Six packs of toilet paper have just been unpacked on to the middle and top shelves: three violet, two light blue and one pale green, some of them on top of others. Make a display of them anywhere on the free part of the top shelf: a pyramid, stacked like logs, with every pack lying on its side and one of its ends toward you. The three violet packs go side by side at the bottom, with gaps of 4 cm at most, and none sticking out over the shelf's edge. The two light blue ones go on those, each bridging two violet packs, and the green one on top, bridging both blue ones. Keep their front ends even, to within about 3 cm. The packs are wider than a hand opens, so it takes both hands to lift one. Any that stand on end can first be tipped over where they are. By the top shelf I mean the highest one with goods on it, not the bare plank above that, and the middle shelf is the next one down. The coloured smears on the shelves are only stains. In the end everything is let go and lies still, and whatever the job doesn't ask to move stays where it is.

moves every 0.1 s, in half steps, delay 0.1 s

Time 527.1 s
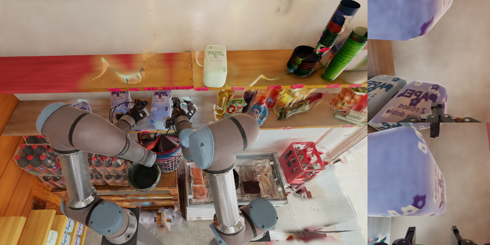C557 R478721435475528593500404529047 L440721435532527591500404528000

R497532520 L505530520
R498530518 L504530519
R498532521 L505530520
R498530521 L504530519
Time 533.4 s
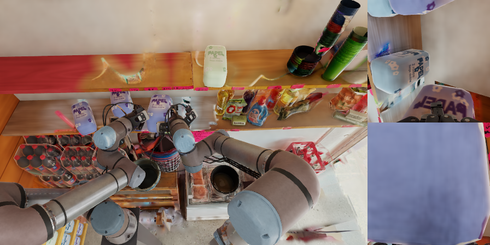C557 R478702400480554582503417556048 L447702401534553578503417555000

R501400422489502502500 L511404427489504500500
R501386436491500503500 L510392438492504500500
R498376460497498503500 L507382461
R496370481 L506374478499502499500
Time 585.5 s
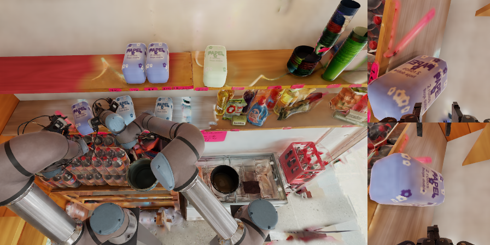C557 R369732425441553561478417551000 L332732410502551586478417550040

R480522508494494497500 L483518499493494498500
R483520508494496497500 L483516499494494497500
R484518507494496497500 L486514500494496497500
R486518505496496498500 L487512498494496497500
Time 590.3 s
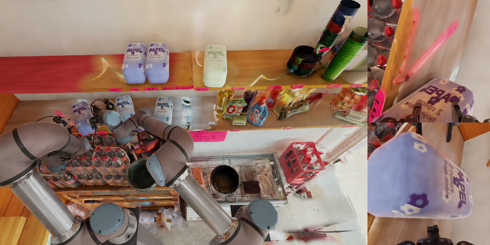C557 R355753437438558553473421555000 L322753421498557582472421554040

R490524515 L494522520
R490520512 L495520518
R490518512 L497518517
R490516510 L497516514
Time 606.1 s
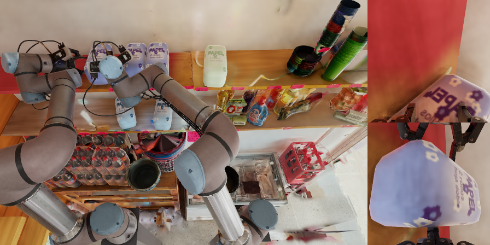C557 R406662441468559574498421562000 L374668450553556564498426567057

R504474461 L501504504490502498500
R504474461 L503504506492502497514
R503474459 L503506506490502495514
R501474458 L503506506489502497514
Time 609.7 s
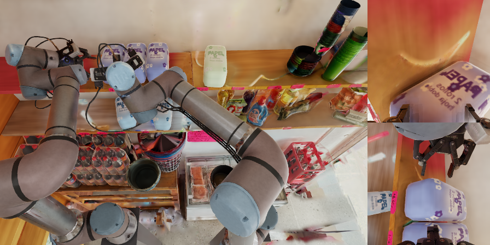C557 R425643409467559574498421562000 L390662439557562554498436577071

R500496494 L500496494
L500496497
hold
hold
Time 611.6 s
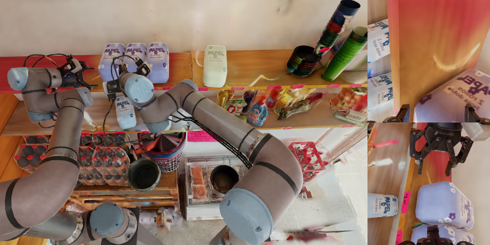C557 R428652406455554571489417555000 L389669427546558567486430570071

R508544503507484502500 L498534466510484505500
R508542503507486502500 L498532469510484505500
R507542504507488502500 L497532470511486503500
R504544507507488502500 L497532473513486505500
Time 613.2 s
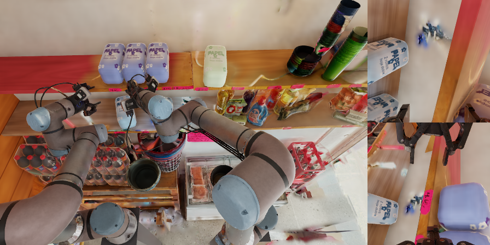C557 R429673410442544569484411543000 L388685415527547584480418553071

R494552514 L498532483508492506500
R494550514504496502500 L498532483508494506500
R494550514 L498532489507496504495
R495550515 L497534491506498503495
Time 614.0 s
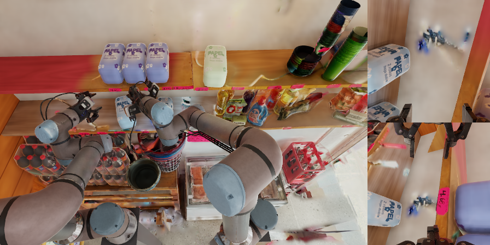C557 R427683413440541569484410541000 L388692413522544587481414548065

R494552517 L496538501
R494550517500502500500 L496538501503500503504
R494550517500504500500 L496538504
R495550518 L496538507503502503500
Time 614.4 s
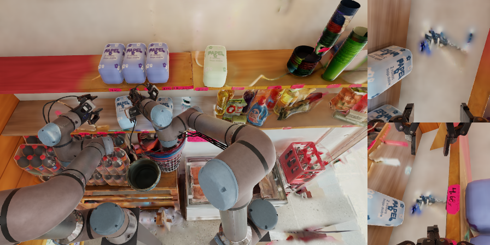C557 R426689415441541569485410541000 L387696413522543588482414547061

R495550518499506499500 L495540510
R495552518499506499500 L495540510503504503500
R495550518499506499500 L497540511
R495550518500506500500 L497540511503504503500
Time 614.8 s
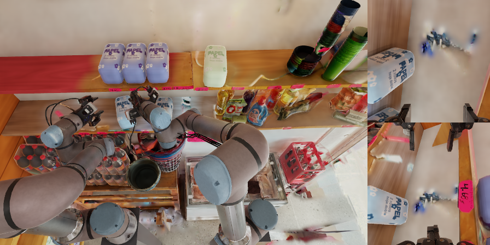C557 R426696417443542570486410542000 L387701414522542588484413546068

R495548518500506500500 L497540511501504501500
R495548518500506500500 L497540511501506501500
R495548518500508500500 L497540511501506501500
R497548517500508500500 L497540511501506501500
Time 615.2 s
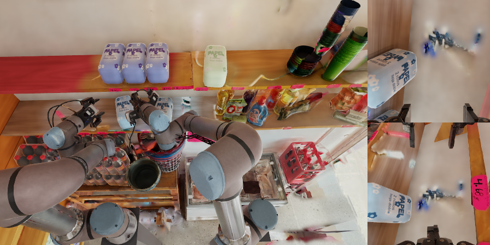C557 R425701420445542572487410542000 L386706415524542588485412546068

R497548517500508500500 L497540514501506501500
R497548517500508500500 L495540515501506501500
R497548517499508499500 L495540515501506501500
R497548517499508499500 L495540515501506501500
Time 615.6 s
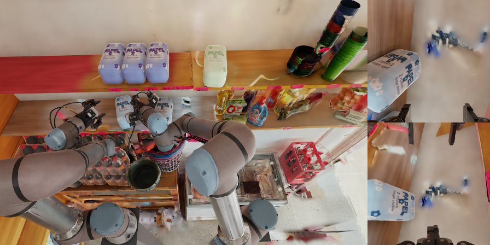C557 R425707422447542574488410543000 L386710417526541587487412545068

R497550517499508499500 L497540517501506501500
R497550517500508500500 L497538517501506501500
R495548518497506500500 L497540517501506501500
R497548520497506500500 L497540517
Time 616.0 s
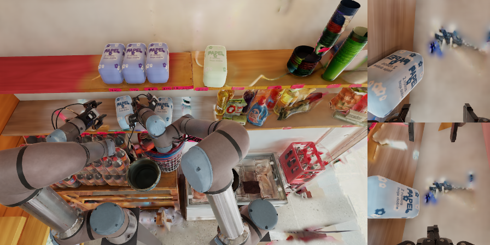C557 R425712424450543575489411543000 L385715419528541587488412545068

R497548520496506498500 L497540517499504501500
R497548520494506500500 L497540517497504500500
R497548520494504500500 L497542517
R497548520494504500500 L497542517496504498500
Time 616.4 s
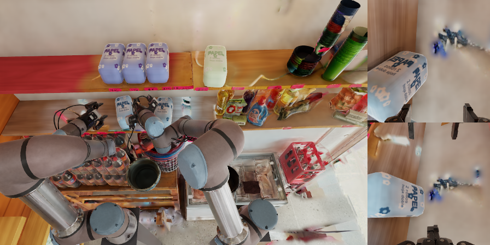C557 R424718426452544576490411545000 L385720420529541586489412546068

R498548521493504498500 L497542517
R499548523493504498500 L497540517496504498500
R499546523490502498500 L497540517492502500500
R499546525486500497500 L497538517487500498500
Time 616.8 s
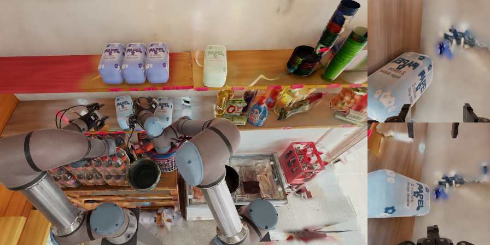C557 R424723428453546575490413548000 L385724422531543585489413548068

R499542525485498495500 L498538516484498498500
R498538524483496497500 L498536516483496497500
R499534523483496497500 L500532514483494497500
R498532521483496497500 L498530513484494498500
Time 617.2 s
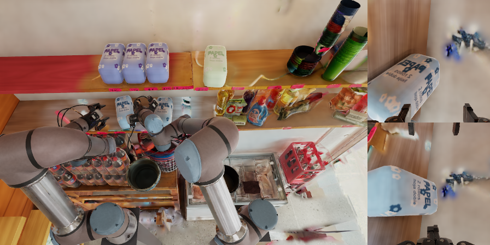C557 R424727431453551572489416552000 L384728424531547583488415552068

R499528520486496497500 L500528511486496497500
R498526518486496497500 L500524511487496498500
R500522514490496498500 L500516508490498498500
R498520513490496498500 L500516508490496498500
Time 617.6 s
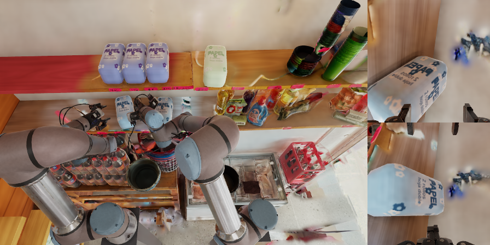C557 R423730433453556568487419557000 L384731425529552580486419557068

R500518511490496498500 L500514506490496498500
R500518511490496495500 L500512506490496498500
R500516511490496495500 L500512506490496498500
R500516511490496495500 L500510506492496497500
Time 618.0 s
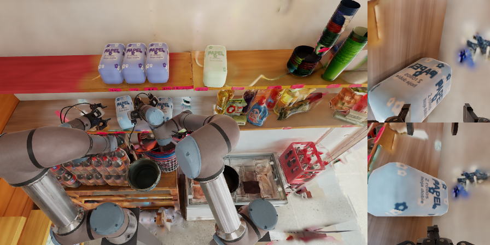C557 R423732434452559565485422561000 L384733426529555578485422561068

R498514510492496497500 L500510506492496497500
R498514510492496497500 L500510506493496498500
R500512508493498498500 L500508506493498498500
R500512508493498498500 L500508506493498498500
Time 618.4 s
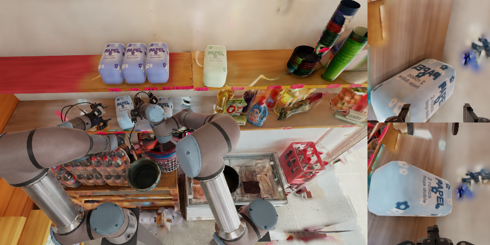C557 R423733435452562562483424563000 L384735426528557577483424563068

R500512508493498498500 L501506504494498500500
R498512507493498498500 L500506503494498500500
R500510506493498498500 L500506503
R500510506496498498500 L500506503496498498500
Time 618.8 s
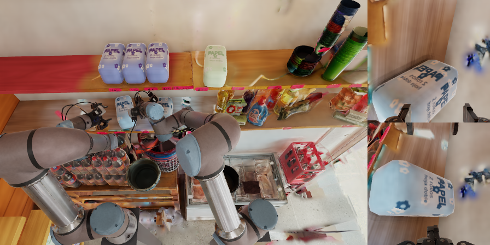C557 R423734436452564560482426565000 L384735427528559576482426565068

R500510506496498498500 L500506503496498498500
R501510507496498498500 L500506503496498498500
R501510507496498498500 L500506506496498498500
R501510507493498498500 L500506506494498500500
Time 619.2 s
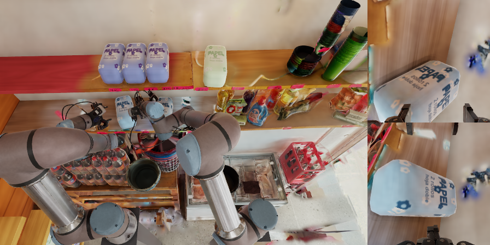C557 R423735437452565559482427566000 L384736427528560575481427566068

R500510506493498498500 L500506506494498500500
R500510506 L500504503
R498508504
R500506503
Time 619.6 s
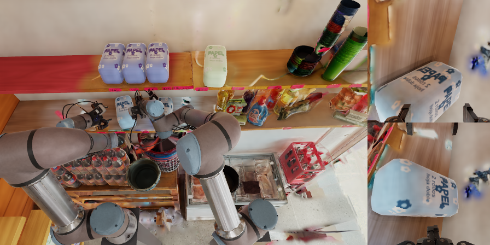C557 R423735437452567556481429568000 L384737427527562574481429567068

R500506503
R501504501
R501504501
R501504501
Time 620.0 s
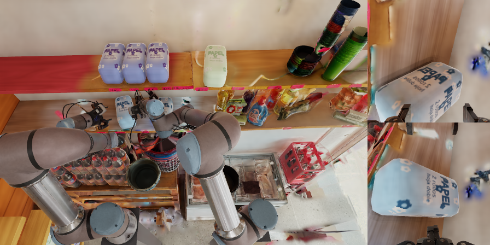C557 R423736438452567556480429568000 L384737427527562573480429568068

hold
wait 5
R497508506 L498512507
R494520511 L498522513
R491528517 L497532520
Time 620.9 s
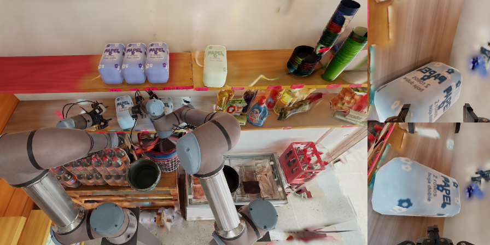C557 R423737438452568556480430568000 L384737428527562574480429567068

R489534521 L498538524
R492530518 L499532520
R491530520 L498534521
R491532520 L498536521
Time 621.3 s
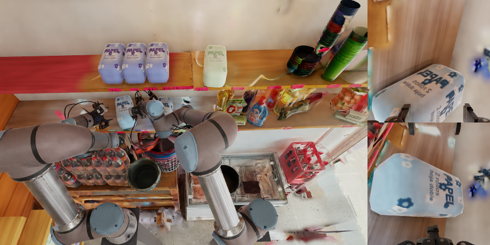C557 R422741440452568556480430568000 L384741430527562574481429567068

R491536522 L498540524
R489538524 L496542525
R491530520 L498534521
R491532520 L498536521
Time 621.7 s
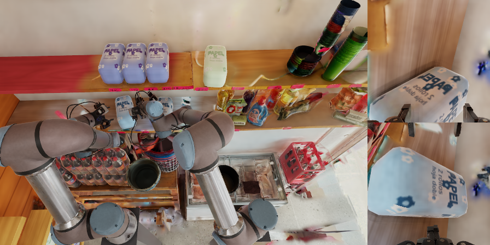C557 R420745443452568556480430568000 L384745433527562574481429567068

R491532520 L498536521
R489536521 L498540524
R489538524 L496542525
R491530520 L498534521
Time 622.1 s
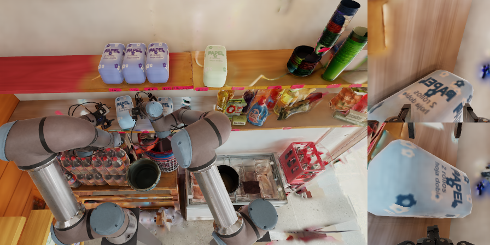C557 R419749445452568556480430568000 L383749436527562574481429567068

R491530520 L498534521
R491530520 L498534521
R491532520 L498534521
R491532520 L498534521
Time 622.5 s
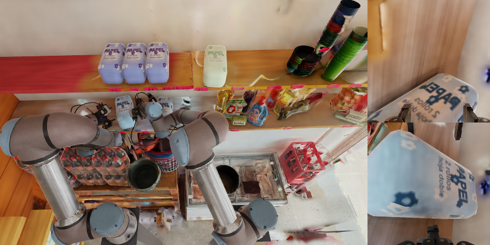C557 R418753447452568556480430568000 L383753439527562574481429567068

R490530518 L499534520
R492524515 L499528517
R493522512 L500526514
R493520512 L501524513
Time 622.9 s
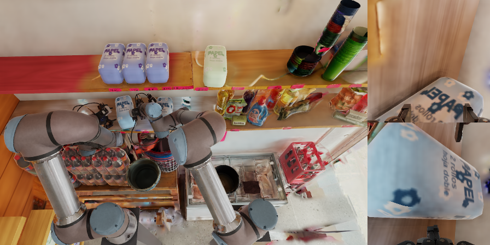C557 R417756450452568556480430568000 L383756441527562574481429567068

R493518512 L501524513
R493518510 L501522513
R493516510 L500522511
R494516508 L501520510
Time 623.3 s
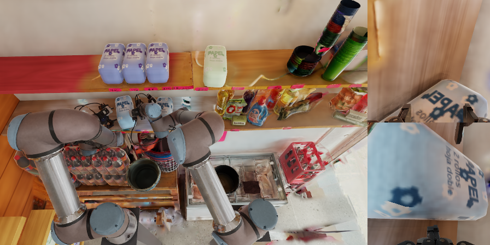C557 R416758451452568556480430568000 L383759442527562574481429567068

R494512508 L500516508
R494512505 L501514507
R494510505 L503514509
R493508504 L504512507
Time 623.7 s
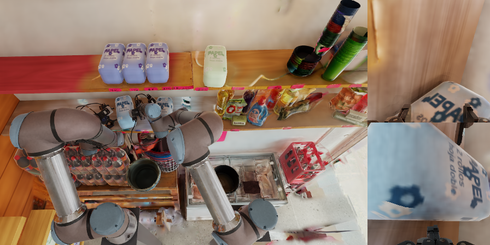C557 R416760452452568556480430568000 L383760443527562574481429567068

R493508504 L504512507
R491506503 L505512506
R493506501 L504510504
R492506500 L504508504
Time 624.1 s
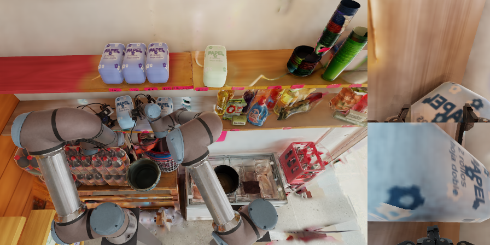C557 R415761452452567556480429568000 L384761444527562574481429567068

R493504498 L506506503
R492502497 L506506503
R492502497 L507504502
R492502497 L508504503
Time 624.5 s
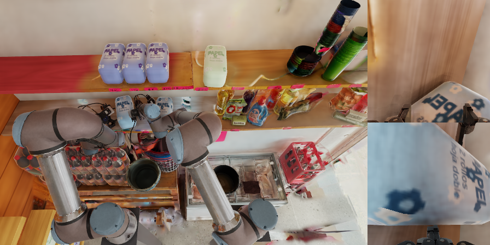C557 R414761452452567556480429568000 L384762445527562574481429567068

R492502497 L508504503
R492502497 L510504502
R492502497 L508504500
R492500497 L508504500
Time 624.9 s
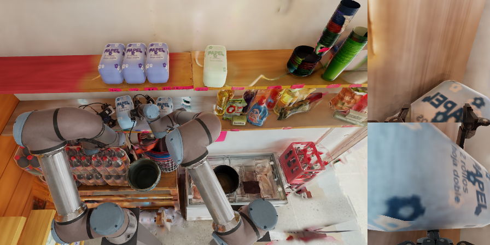C557 R413761452452567556480429568000 L385762445527562574480429567068

R493500496 L507504499
R492500494 L507506499
R492500494 L507506499
R492500494 L507506499
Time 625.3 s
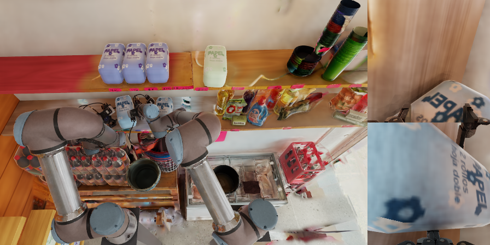C557 R413761453452568556481429568000 L385762445526562574480428567068

R492500494 L507506499
R492500494 L507504499
R493500493 L507504499
R493500493 L507506499
R493492484 L509496492
R495482477501500501500 L510486485
R498464460504500502500 L512468469501504499500
R500446448507502502500 L514452457506504500500
R502428432510502505500 L516434444508506500500
R505416421511504503500 L518422434511508500500
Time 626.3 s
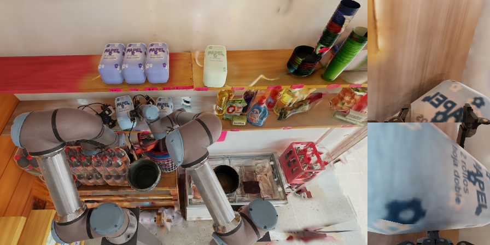C557 R414759449453567557481429567000 L386759442527562574481428567068

R507410414513504505500 L518416426513508502500
R507406408513506505500 L520412421514508503500
R507406405515506505500 L520412419514508503500
R509406404515506505500 L521412417514508503500
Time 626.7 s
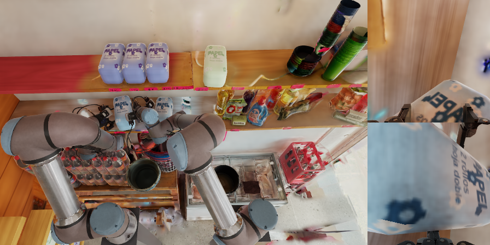C557 R416748439454563562484425564000 L387748433528558577483424563068

R510406403515506505500 L520412416516510502500
R509408401517506506500 L520414416516510502500
R509410401517506506500 L521414414516510502500
R509410401517506506500 L521416414517510503500
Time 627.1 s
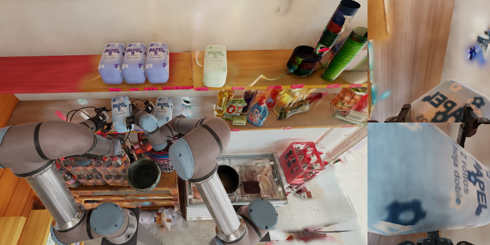C557 R418739430455559567486421560000 L389739424530554579486421559068

R510410400515506505500 L520416413517510503500
R510408397515506505500 L521414412517510503500
R510408397517506503500 L521414412517510503500
R512408399517506503500 L521414412516508502500
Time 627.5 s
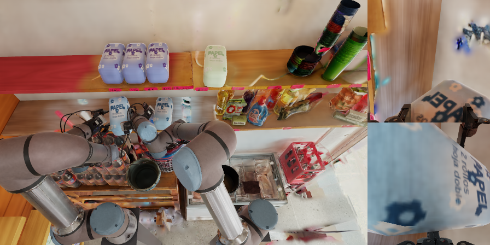C557 R419729419456553572490417555000 L390728414531549582489416554068

R510406400517504503500 L520412413516508502500
R512404401517504503500 L521410414516508502500
R510400406515504505500 L520406419516508502500
R511398410515504505500 L521404423516508502500
